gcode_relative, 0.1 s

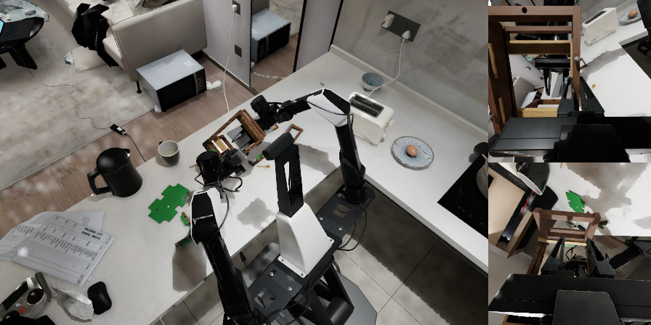R 403 -75 191, 30 81 -50, -87 2 -50, 35. L 333 -47 230, 7 -99 -14, -88 0 -47, 10. Camera -158 469 1154, 41 -42 -81, -72 -69 0

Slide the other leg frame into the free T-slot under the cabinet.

T1 G91 G1 X-0.2 Y-11.8 Z-3.0 A-0.6 B1.9 C-2.9 S41.8
T2 G91 G1 X-0.5 Y-0.6 Z-0.8 A0.2 B-0.4 C0.1 S0.0
